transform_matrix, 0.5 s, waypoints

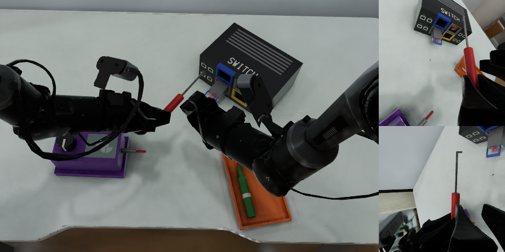R 326 -14 159, 68 51 -53, -30 -46 -83, 33. L 326 46 150, 31 -75 -58, -57 -63 52, 14. Camera 1 0 707, 48 -1 -88, 0 -100 1
right matrix: 0.670 -0.302 0.678 0.326 -0.725 -0.462 0.510 -0.014 0.159 -0.834 -0.529 0.159; gripper: 0.033
left matrix: 0.763 -0.568 0.309 0.326 -0.167 -0.634 -0.755 0.046 0.624 0.525 -0.579 0.150; gripper: 0.014

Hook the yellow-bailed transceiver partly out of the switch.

right matrix: 0.661 -0.291 0.692 0.333 -0.734 -0.446 0.513 -0.012 0.159 -0.846 -0.508 0.165; gripper: 0.035
left matrix: 0.763 -0.568 0.309 0.326 -0.166 -0.634 -0.756 0.046 0.625 0.525 -0.578 0.151; gripper: 0.000
